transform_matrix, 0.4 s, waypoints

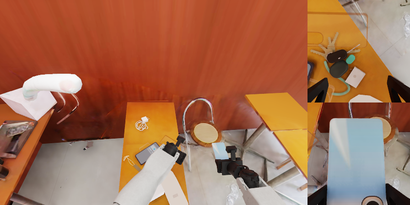R 495 -313 165, 69 4 -72, 7 -100 0, 74. L 560 -66 98, 33 -24 -91, -57 -82 1, 79. Base. Camera 156 59 976, 69 0 -72, 0 -100 0
right matrix: 0.718 0.068 0.693 0.495 0.052 -0.998 0.044 -0.313 0.694 0.004 -0.720 0.165; gripper: 0.074
left matrix: 0.749 -0.573 0.334 0.560 -0.518 -0.820 -0.244 -0.066 0.413 0.010 -0.911 0.098; gripper: 0.079
base: 0.000 0.000 0.000

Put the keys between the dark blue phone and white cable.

right matrix: 0.718 0.068 0.693 0.495 0.051 -0.998 0.045 -0.313 0.694 0.003 -0.720 0.165; gripper: 0.058
left matrix: 0.748 -0.573 0.334 0.560 -0.518 -0.819 -0.245 -0.066 0.414 0.010 -0.910 0.099
base: 0.018 0.011 -0.002
